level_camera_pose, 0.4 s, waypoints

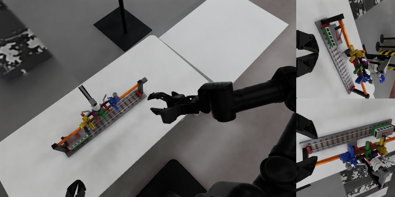R 14 800 308, -69 68 24, -28 -56 78, 39. L -273 784 -33, -11 57 81, 99 0 13, 0. Camera 1053, 0 92 39, 100 0 0
R504700327431568524472444578039 L432696242489557581599500513000

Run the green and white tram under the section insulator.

R511698329427565519490462592040
